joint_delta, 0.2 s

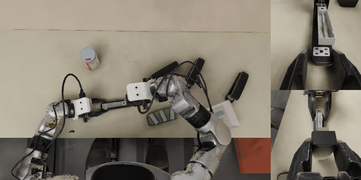R joints -57 -44 36 -12 21 41 72, 247 -7 104, -16 68 -71, 98 22 -1, 26. L joints -10 45 -17 3 -22 -2 -61, 227 83 11, 19 -89 -43, -98 -21 1, 29. Camera 153 -2 855, 16 -3 -99, 3 -100 3

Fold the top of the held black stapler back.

R519455473545504426550495 L500500500500500500499471
